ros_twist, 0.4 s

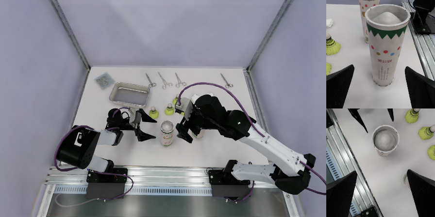R 153 -58 278, 31 70 -65, 91 -41 -1, 84. L 204 72 147, -2 -100 -1, -100 2 2, 82. Camera -171 16 963, 52 1 -86, 1 -100 -1

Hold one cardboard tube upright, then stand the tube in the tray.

right_twist: {linear: {x: 0.000, y: 0.000, z: 0.000}, angular: {x: 0.00, y: 0.00, z: 0.00}}
right_gripper: {position: 0.084}
left_twist: {linear: {x: 0.001, y: 0.001, z: -0.020}, angular: {x: 0.01, y: 0.04, z: -0.01}}
left_gripper: {position: 0.084}
